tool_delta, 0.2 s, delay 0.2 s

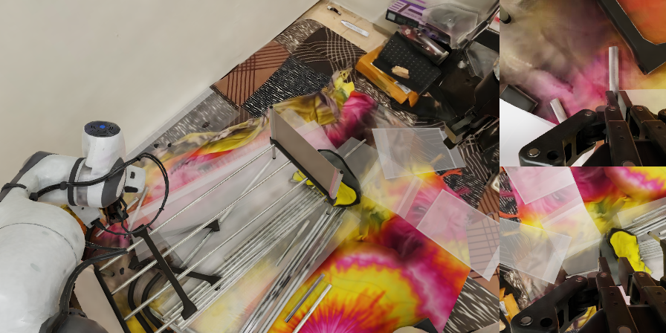R 382 509 305, 1 100 -1, -90 1 -43, 16. L -390 872 262, -25 92 -30, -75 2 66, 7. Camera 890, 0 90 44, 100 0 0

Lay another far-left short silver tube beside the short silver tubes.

R500500500500500500501 L506498485500501498493
